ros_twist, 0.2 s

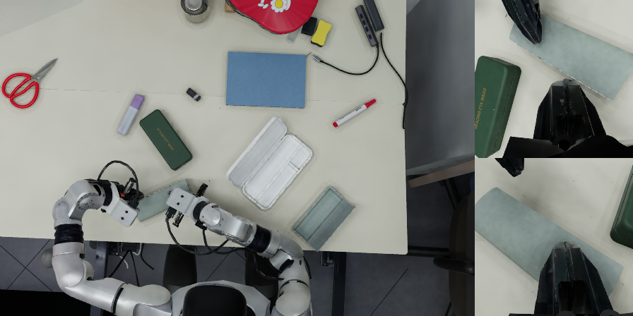R 249 150 43, 33 74 -58, 91 -41 -1, 0. L 240 227 76, 2 -58 -81, -78 50 -38, 0. Camera 223 -19 1372, 10 1 -100, 6 -100 0

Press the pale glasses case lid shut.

right_twist: {linear: {x: -0.002, y: -0.018, z: -0.023}, angular: {x: 0.00, y: 0.00, z: 0.00}}
right_gripper: {position: 0.000}
left_twist: {linear: {x: 0.002, y: 0.002, z: 0.005}, angular: {x: -0.02, y: -0.07, z: 0.07}}
left_gripper: {position: 0.000}
